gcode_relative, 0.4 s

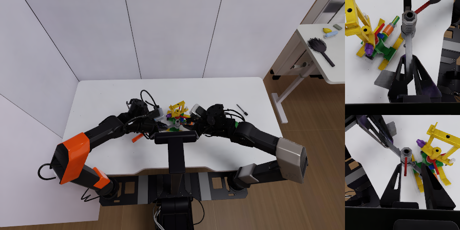R 201 -58 232, 46 70 -55, 82 -58 -4, 30. L 202 29 193, 17 -76 -62, -97 -23 2, 10. Camera -144 24 921, 49 -3 -87, -5 -100 1

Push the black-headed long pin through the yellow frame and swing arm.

T1 G91 G1 X21.1 Y-42.6 Z59.6 A2.0 B12.1 C-13.7 S29.3
T2 G91 G1 X15.6 Y-3.9 Z-17.3 A1.0 B-0.6 C10.7 S0.0
